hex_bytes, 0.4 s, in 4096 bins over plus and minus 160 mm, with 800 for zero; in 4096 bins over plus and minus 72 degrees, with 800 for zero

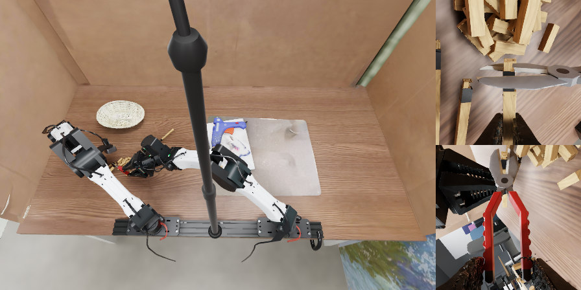R -380 897 385, -90 41 -17, 44 86 -27, 34. L -492 945 404, 39 88 -28, 73 -48 -49, 7. Camera 991, -1 87 49, 100 1 0

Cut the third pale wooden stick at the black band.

8027DB80580A8027FAAF77F87FF7FE8017FC7FFFFF
